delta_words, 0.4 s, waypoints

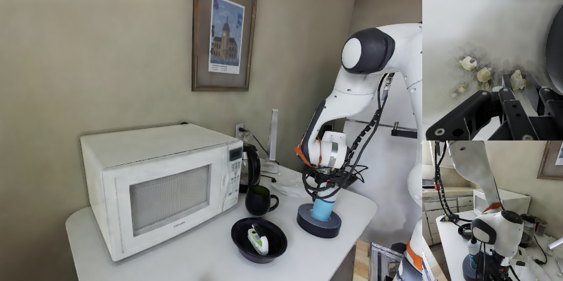R 504 527 799, -2 100 -3, -77 -4 -64, 24. Camera 544, 1 28 96, 100 -4 0

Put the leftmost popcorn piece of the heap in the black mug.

R left 3 up 29 near 2 close 6
